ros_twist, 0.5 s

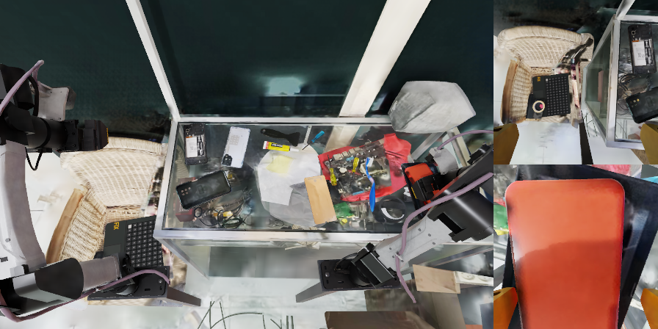R 235 -572 31, 24 5 -97, 26 -97 1, 94. L 271 354 307, 47 0 -88, 2 -100 1, 94. Camera -96 -16 865, 46 0 -89, -3 -100 -1

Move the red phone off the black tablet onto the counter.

right_twist: {linear: {x: 0.000, y: -0.002, z: 0.001}, angular: {x: 0.00, y: -0.01, z: 0.00}}
right_gripper: {position: 0.094}
left_twist: {linear: {x: 0.000, y: 0.000, z: 0.000}, angular: {x: 0.00, y: 0.00, z: 0.00}}
left_gripper: {position: 0.094}
